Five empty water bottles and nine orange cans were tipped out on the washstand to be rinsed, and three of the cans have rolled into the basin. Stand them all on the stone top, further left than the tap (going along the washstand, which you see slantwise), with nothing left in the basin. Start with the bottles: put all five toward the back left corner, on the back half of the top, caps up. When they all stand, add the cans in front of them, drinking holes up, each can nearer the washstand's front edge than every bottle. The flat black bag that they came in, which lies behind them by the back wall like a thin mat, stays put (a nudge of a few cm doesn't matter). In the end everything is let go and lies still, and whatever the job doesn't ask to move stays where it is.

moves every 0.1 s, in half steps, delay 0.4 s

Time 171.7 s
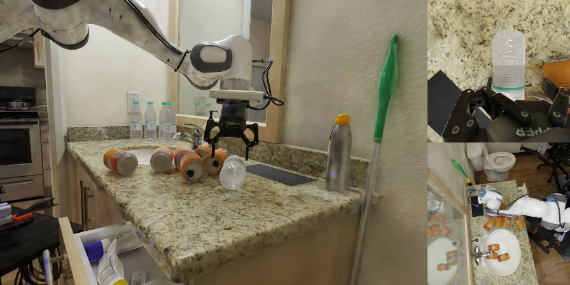C508 R513542425494596474401497512083e401445431

R515514501
R515508501
R515506501
R513506500500498496460
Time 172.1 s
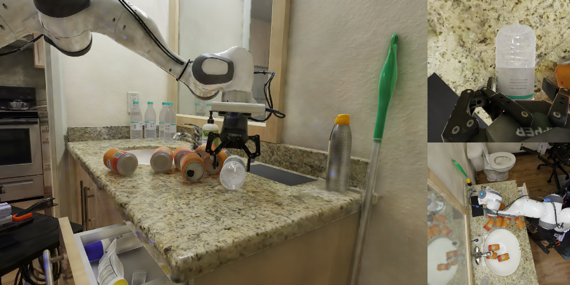C508 R514548424494596474401498512083e403449431

R513508500500498496460
R512508499502498496460
R507506499501498498460
R505504498501500498460
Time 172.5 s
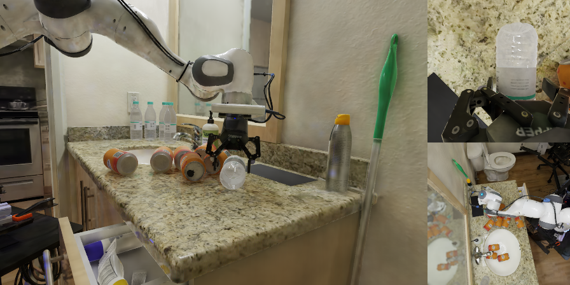C508 R515549424495596474401498512082e404449431

R503504499500500500460
R500504500500500500460
R499502502500500500460
R499482502
